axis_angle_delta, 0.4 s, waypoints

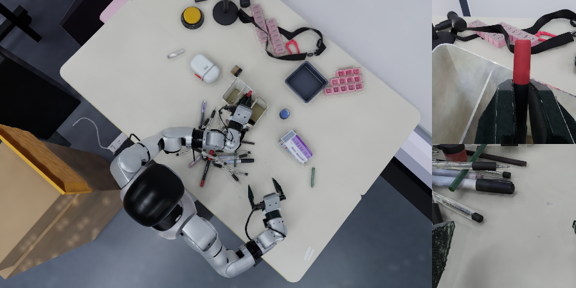R 230 -211 47, 51 78 -35, 82 -56 -5, 82. L 421 11 122, 94 28 -19, 27 -96 -10, 9. Camera 138 -98 1328, 8 8 -99, 63 -77 -1

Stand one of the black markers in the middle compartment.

left position: -0.2 -0.7 -0.2; rotation: 0.23 -0.72 -0.65 1.4; gripper: 0.0
